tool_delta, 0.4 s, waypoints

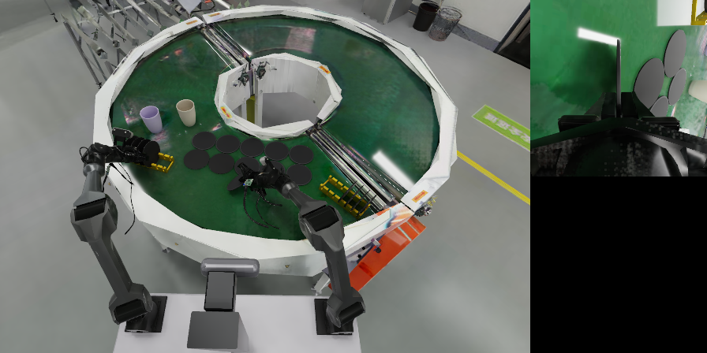R -56 940 615, -58 69 43, -56 -72 41, 5. L -469 896 707, 26 74 62, -95 9 29, 17. Camera 1011, 2 83 56, 100 -3 0

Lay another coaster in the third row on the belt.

R500498502500501499515 L496498501499498500499
